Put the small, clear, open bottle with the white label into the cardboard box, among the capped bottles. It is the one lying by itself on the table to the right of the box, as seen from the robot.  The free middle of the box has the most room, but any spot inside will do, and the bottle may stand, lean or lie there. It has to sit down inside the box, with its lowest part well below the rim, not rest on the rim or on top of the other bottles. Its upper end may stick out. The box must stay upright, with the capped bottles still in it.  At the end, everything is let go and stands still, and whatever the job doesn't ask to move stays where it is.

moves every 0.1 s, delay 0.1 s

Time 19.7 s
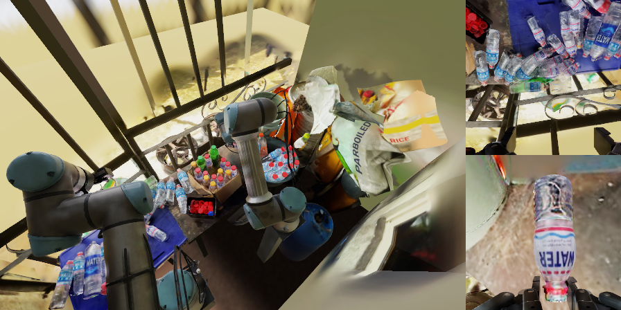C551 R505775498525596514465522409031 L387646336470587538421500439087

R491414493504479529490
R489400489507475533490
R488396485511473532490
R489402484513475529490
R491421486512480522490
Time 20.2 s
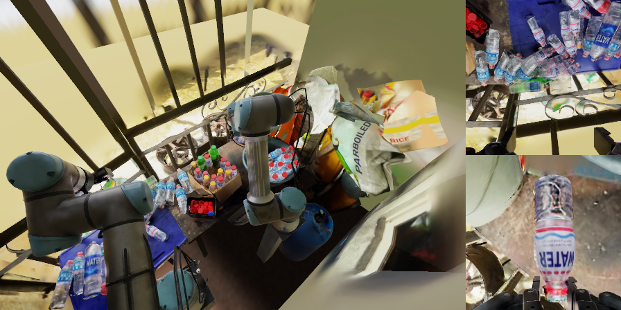C551 R502751495493598519479517404031 L387646336470587538421500439087

R494446490509486515490
R497467494506492509490
R499482497503496505490
R500490499502498502490
R501494500
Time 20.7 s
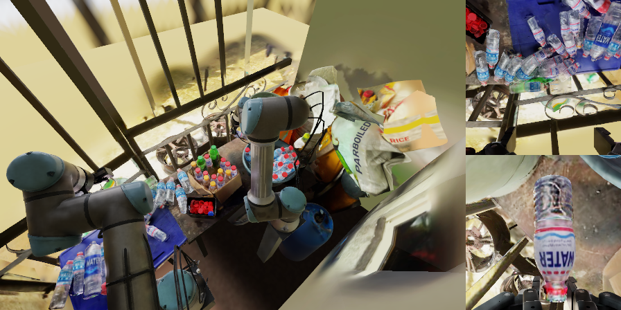C551 R501736492475594524490523403030 L387646336470587538421500439087

R501496501
R501497501
R501498501
R501498501
R501498501
R501498501
R501498501
R501498501
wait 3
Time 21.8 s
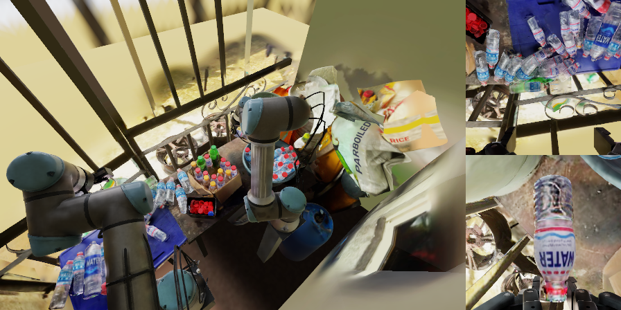C551 R501734492474593525491523403030 L387646336470587538421500439087

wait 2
R490493490500501504490
R465474462500504514490
R433449421498506528490
R437453425498505526490
R420436390495506535490
R440451412496504527490
R432441385493503533490
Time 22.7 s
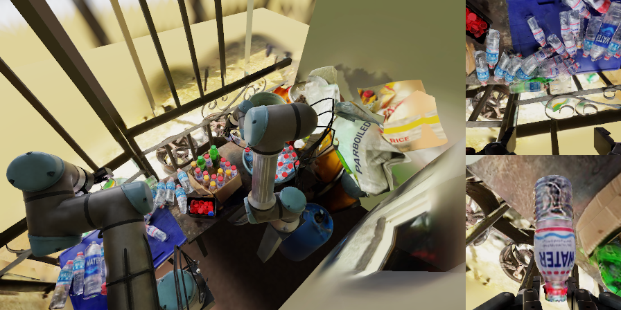C551 R485722473455585526480519404030 L387646336470587538421500439087

R450456410494502525490
R449452396491500528490
R459460407491499524490
R470470429493499518490
R481481452495499512490
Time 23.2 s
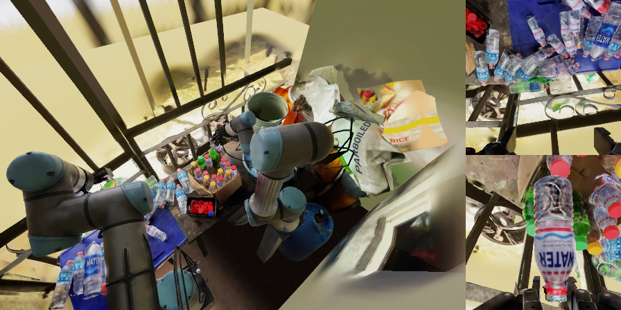C551 R469707444433571521475505403030 L387646336470587538421500439087

R489490473497500506490
R494496486499500503490
R497498493
R498500496
R499500497
